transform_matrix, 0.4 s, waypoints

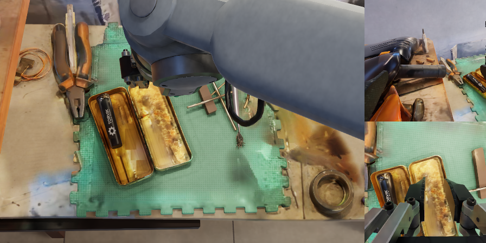R 604 -6 58, 22 4 -98, 11 -99 -1, 25. L 419 224 221, 96 -11 -27, -12 -99 -2, 100. Camera 297 1 705, 36 -6 -93, -2 -100 6
right matrix: 0.970 0.110 0.216 0.604 0.105 -0.994 0.036 -0.006 0.218 -0.012 -0.976 0.058; gripper: 0.025
left matrix: 0.262 -0.119 0.958 0.419 -0.052 -0.993 -0.109 0.224 0.964 -0.022 -0.266 0.221; gripper: 0.100

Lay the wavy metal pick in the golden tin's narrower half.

right matrix: 0.976 -0.191 0.100 0.629 -0.190 -0.982 -0.020 -0.149 0.102 0.000 -0.995 0.049; gripper: 0.024
